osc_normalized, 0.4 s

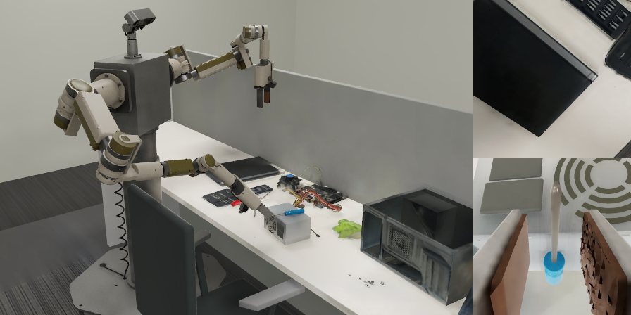R 578 -123 107, 57 40 -72, -61 79 -4, 23. L 410 367 385, 0 -1 -100, -3 -100 1, 84. Camera 1030 -1678 907, -32 88 -34, 94 34 0

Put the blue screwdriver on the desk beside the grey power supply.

[0.079, 0.053, 0.126, -0.013, 0.062, 0.002, 0.01, 0.000, 0.000, 0.000, 0.000, 0.000, 0.000, -1.00]
